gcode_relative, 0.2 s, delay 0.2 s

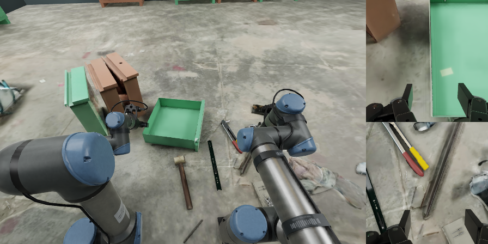R 330 -460 262, 24 -9 -97, -34 -94 0, 68. L 577 157 153, 60 -18 -78, -25 -97 3, 58. Camera -121 -63 912, 68 -4 -74, -7 -100 -1

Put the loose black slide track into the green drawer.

T1 G91 G1 X-0.1 Y0.1 Z0.4 A0.0 B0.0 C0.0 S67.9
T2 G91 G1 X2.2 Y-15.2 Z-1.6 A-1.1 B1.9 C0.1 S58.3
